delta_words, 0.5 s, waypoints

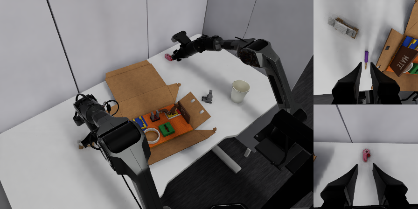R 101 819 1017, -45 72 53, 77 1 64, 38. L -186 811 497, 11 99 0, 77 -9 64, 21. Camera 879, 0 76 64, 100 0 0

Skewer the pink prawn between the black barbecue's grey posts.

R left 3 down 4 away 1 tipaway 1 open 1 L right 2 down 3 near 1 tipaway 0 open 1
